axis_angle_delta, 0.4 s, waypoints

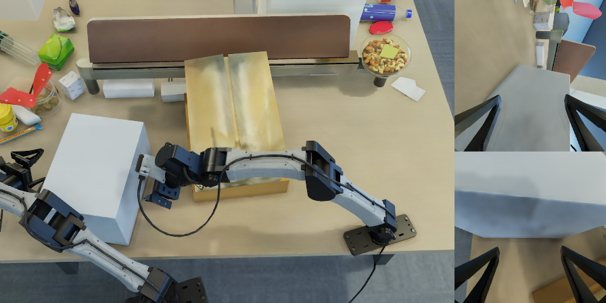R 284 265 141, 42 60 -68, 88 -44 15, 97. L 433 550 125, 62 -68 -38, 33 -21 92, 98. Camera -350 255 1276, 50 -16 -85, -30 -95 0

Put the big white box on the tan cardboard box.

right position: -0.1 0.1 -1.6; rotation: -0.74 -0.67 -0.03 3.5; gripper: 9.8
left position: -0.6 0.1 -1.0; rotation: -0.55 0.79 0.26 3.8
